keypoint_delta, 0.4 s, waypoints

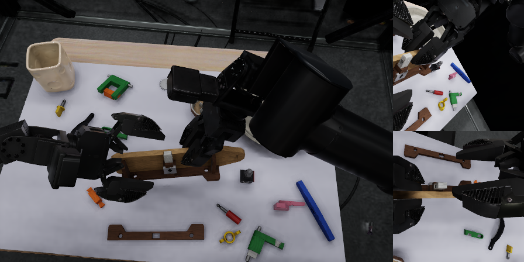R -20 613 227, -50 85 -18, -9 15 98, 12. L -63 570 191, 87 49 3, -24 47 -85, 82. Camera 759, 0 91 41, 100 0 0

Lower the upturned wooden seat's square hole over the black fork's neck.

R543496510482471467492482438 L500500500501498503499503496
